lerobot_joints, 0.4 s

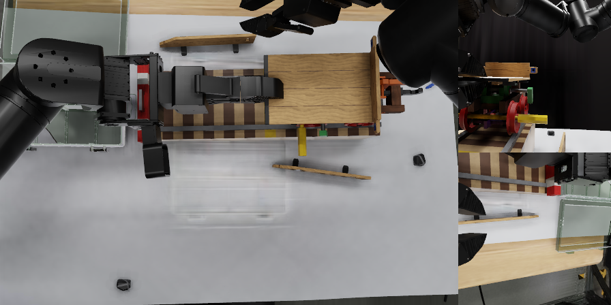R joints -67 -40 68 -91 -16 40 64, 536 -91 129, 7 50 -86, 100 -2 7, 22. L joints -47 20 -60 -59 -66 -53 34, 421 -120 143, 0 -99 12, 1 -12 -99, 4. Camera 295 -1 699, 7 -10 -99, -1 -100 9
{"right_j1.pos": -67.4, "right_j2.pos": -39.7, "right_j3.pos": 67.6, "right_j4.pos": -91.0, "right_j5.pos": -16.0, "right_j6.pos": 40.4, "right_j7.pos": 63.9, "right_grip.pos": 23, "left_j1.pos": -46.8, "left_j2.pos": 20.2, "left_j3.pos": -60.1, "left_j4.pos": -59.3, "left_j5.pos": -65.8, "left_j6.pos": -53.5, "left_j7.pos": 34.0, "left_grip.pos": 4}

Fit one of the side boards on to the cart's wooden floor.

{"right_j1.pos": -66.2, "right_j2.pos": -33.4, "right_j3.pos": 70.4, "right_j4.pos": -79.2, "right_j5.pos": -14.5, "right_j6.pos": 31.1, "right_j7.pos": 66.5, "right_grip.pos": 24, "left_j1.pos": -46.8, "left_j2.pos": 20.2, "left_j3.pos": -60.1, "left_j4.pos": -59.3, "left_j5.pos": -65.8, "left_j6.pos": -53.5, "left_j7.pos": 34.0, "left_grip.pos": 0}
